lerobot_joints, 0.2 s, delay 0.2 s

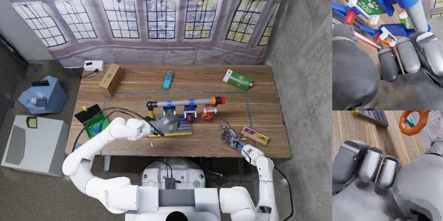R joints -85 -32 24 -113 86 -49 -10, 460 -290 115, 67 73 13, -8 -10 99, 74, tips -63 -117 240, -64 -207 239, -21 -141 139, -5 -146 136, 10 -155 126. L joints 24 59 26 -140 58 -51 -28, 419 34 288, 73 -1 -68, 6 -99 8, 53, tips -52 132 230, -52 199 230, -19 148 133, 3 148 132, 18 157 122. Camera -38 34 1387, 43 1 -90, -1 -100 -2
{"right_j1.pos": -84.6, "right_j2.pos": -32.3, "right_j3.pos": 24.4, "right_j4.pos": -113.1, "right_j5.pos": 86.1, "right_j6.pos": -49.0, "right_j7.pos": -9.8, "right_grip.pos": 79, "right_thumb_x.pos": -63.5, "right_thumb_y.pos": -117.1, "right_thumb_z.pos": 239.7, "right_index_x.pos": -63.6, "right_index_y.pos": -207.5, "right_index_z.pos": 239.4, "right_middle_x.pos": -21.2, "right_middle_y.pos": -141.2, "right_middle_z.pos": 138.6, "right_ring_x.pos": -5.5, "right_ring_y.pos": -146.1, "right_ring_z.pos": 136.0, "right_little_x.pos": 9.7, "right_little_y.pos": -155.4, "right_little_z.pos": 126.1, "left_j1.pos": 23.9, "left_j2.pos": 59.4, "left_j3.pos": 26.4, "left_j4.pos": -140.1, "left_j5.pos": 58.5, "left_j6.pos": -51.3, "left_j7.pos": -28.0, "left_grip.pos": 54, "left_thumb_x.pos": -51.6, "left_thumb_y.pos": 132.3, "left_thumb_z.pos": 230.1, "left_index_x.pos": -52.4, "left_index_y.pos": 198.7, "left_index_z.pos": 230.1, "left_middle_x.pos": -19.0, "left_middle_y.pos": 147.8, "left_middle_z.pos": 133.2, "left_ring_x.pos": 2.6, "left_ring_y.pos": 148.2, "left_ring_z.pos": 132.1, "left_little_x.pos": 18.4, "left_little_y.pos": 156.7, "left_little_z.pos": 121.6}

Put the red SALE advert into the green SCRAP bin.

{"right_j1.pos": -86.8, "right_j2.pos": -35.1, "right_j3.pos": 25.0, "right_j4.pos": -115.7, "right_j5.pos": 78.6, "right_j6.pos": -46.0, "right_j7.pos": -7.3, "right_grip.pos": 68, "right_thumb_x.pos": -61.4, "right_thumb_y.pos": -122.2, "right_thumb_z.pos": 240.3, "right_index_x.pos": -60.6, "right_index_y.pos": -201.7, "right_index_z.pos": 240.0, "right_middle_x.pos": -21.2, "right_middle_y.pos": -141.2, "right_middle_z.pos": 138.6, "right_ring_x.pos": -5.5, "right_ring_y.pos": -146.1, "right_ring_z.pos": 136.0, "right_little_x.pos": 9.7, "right_little_y.pos": -155.4, "right_little_z.pos": 126.1, "left_j1.pos": 29.3, "left_j2.pos": 67.1, "left_j3.pos": 20.7, "left_j4.pos": -139.8, "left_j5.pos": 58.3, "left_j6.pos": -51.3, "left_j7.pos": -24.5, "left_grip.pos": 10, "left_thumb_x.pos": -51.6, "left_thumb_y.pos": 132.3, "left_thumb_z.pos": 230.1, "left_index_x.pos": -52.3, "left_index_y.pos": 198.6, "left_index_z.pos": 230.0, "left_middle_x.pos": -19.0, "left_middle_y.pos": 147.8, "left_middle_z.pos": 133.2, "left_ring_x.pos": 2.6, "left_ring_y.pos": 148.2, "left_ring_z.pos": 132.1, "left_little_x.pos": 18.4, "left_little_y.pos": 156.7, "left_little_z.pos": 121.6}
